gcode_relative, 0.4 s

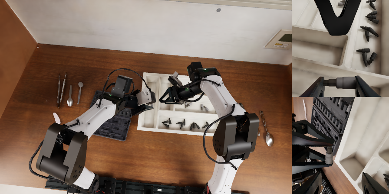R 375 -30 147, -20 76 -62, 26 -57 -78, 46. L 358 33 126, 22 -75 -62, -97 -25 -3, 34. Camera 58 35 845, 43 3 -90, 10 -99 2

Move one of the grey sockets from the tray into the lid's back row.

T1 G91 G1 X9.0 Y-38.2 Z-8.2 A-8.1 B-7.4 C12.4 S46.1
T2 G91 G1 X7.5 Y22.4 Z-8.4 A10.1 B1.5 C-3.3 S28.0
